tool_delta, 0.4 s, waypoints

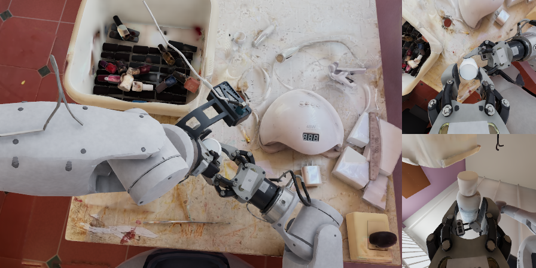R 16 681 187, -81 -10 58, -58 0 -82, 48. L 16 640 185, 37 88 29, 62 0 -79, 43. Camera 853, 0 95 32, 100 0 0

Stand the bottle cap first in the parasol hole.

R499500500500500501523 L499500500500500500457
